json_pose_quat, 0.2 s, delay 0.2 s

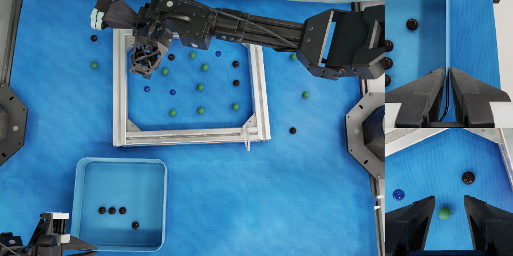R 170 91 64, 6 18 -98, 95 -32 0, 28. L -258 193 62, 0 -73 -68, -100 0 0, 3. Camera -159 11 791, 21 -3 -98, 2 -100 3
{"right": {"position": [0.170, 0.091, 0.064], "rotation": [0.056, -0.808, -0.581, -0.079], "gripper": 0.028}, "left": {"position": [-0.258, 0.193, 0.062], "rotation": [0.281, 0.648, -0.649, 0.284], "gripper": 0.003}}

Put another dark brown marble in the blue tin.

{"right": {"position": [0.186, 0.091, 0.051], "rotation": [0.057, -0.810, -0.579, -0.078]}, "left": {"rotation": [0.281, 0.647, -0.649, 0.284], "gripper": 0.000}}
